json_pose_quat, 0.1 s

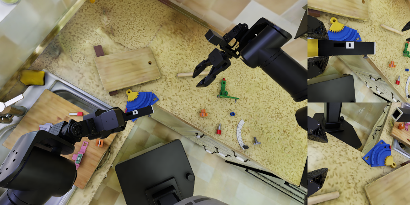R 479 -280 139, -24 54 -80, 86 -26 -44, 55. L 430 87 176, 4 -58 -81, -99 6 -9, 32. Camera 363 79 799, 13 -20 -97, -36 -92 14
{"right": {"position": [0.479, -0.280, 0.139], "rotation": [0.309, -0.792, -0.524, -0.051], "gripper": 0.055}, "left": {"position": [0.430, 0.087, 0.176], "rotation": [0.191, 0.644, -0.702, 0.237], "gripper": 0.032}}

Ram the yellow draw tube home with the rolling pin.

{"right": {"position": [0.476, -0.266, 0.144], "rotation": [0.328, -0.791, -0.514, -0.046], "gripper": 0.056}, "left": {"position": [0.432, 0.084, 0.179], "rotation": [0.181, 0.631, -0.713, 0.247], "gripper": 0.000}}
